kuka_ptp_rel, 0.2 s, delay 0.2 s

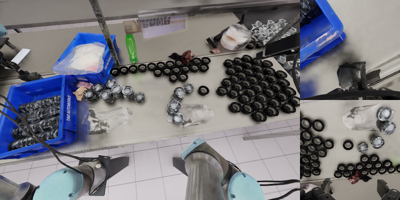R joints 46 -126 110 -94 -70 -41, 378 -359 420, 48 3 -88, -1 100 2, 87. L joints 124 -48 60 -102 -90 50, 563 843 132, 0 0 -100, 27 96 0, 9. Camera 123 1 651, 43 1 -90, 1 -100 -1

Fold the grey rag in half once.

L: PTP_REL {A1 -0.62, A2 1.76, A3 -1.46, A4 -0.30, A5 0.00, A6 -0.62}
L: GRIP(0.3)
